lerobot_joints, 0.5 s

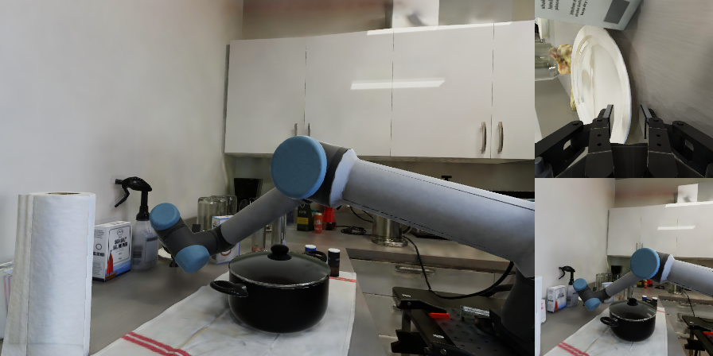R joints -198 -14 48 -161 -130 130, 879 -306 34, 24 -75 -61, -19 58 -79, 30. Camera 401 528 320, 21 -98 0, -98 -21 4
{"j1.pos": -197.7, "j2.pos": -14.5, "j3.pos": 48.2, "j4.pos": -160.8, "j5.pos": -130.0, "j6.pos": 130.2, "grip.pos": 35}

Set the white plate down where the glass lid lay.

{"j1.pos": -199.3, "j2.pos": -12.0, "j3.pos": 43.1, "j4.pos": -159.0, "j5.pos": -129.0, "j6.pos": 128.7, "grip.pos": 35}
